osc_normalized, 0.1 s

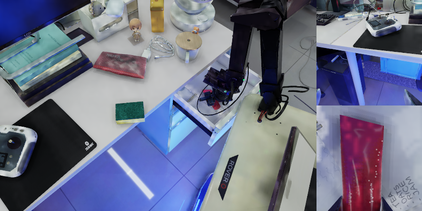R 177 -330 -126, 16 -19 -97, -75 -66 1, 36. L 235 301 121, 98 5 -19, 4 -100 -8, 87. Camera 141 270 724, 24 -47 -85, -89 -46 0

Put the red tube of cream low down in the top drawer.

[0.005, 0.001, -0.030, 0.000, 0.010, -0.002, 1.00, 0.000, 0.000, 0.000, 0.000, 0.000, 0.000, -1.00]
